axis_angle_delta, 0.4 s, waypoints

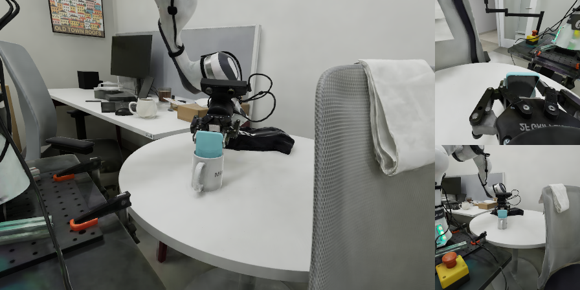R 451 -44 122, -71 -58 -39, -63 77 0, 72. Camera 71 -529 322, 61 73 -32, 78 -63 6

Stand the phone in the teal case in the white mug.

position: -0.2 0.0 0.2; rotation: -0.96 0.24 0.13 0.4; gripper: 8.8
